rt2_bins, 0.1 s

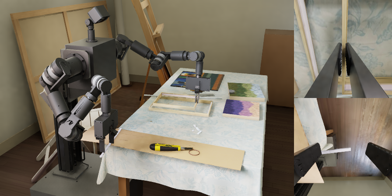R 287 -415 65, -2 1 -100, -2 -100 -1, 86. L 563 356 55, 1 -14 -99, -100 -6 0, 5. Camera 951 -1677 823, -32 88 -34, 94 34 0

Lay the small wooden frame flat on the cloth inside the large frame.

0 128 128 128 128 128 128 0 128 128 128 128 128 128 255
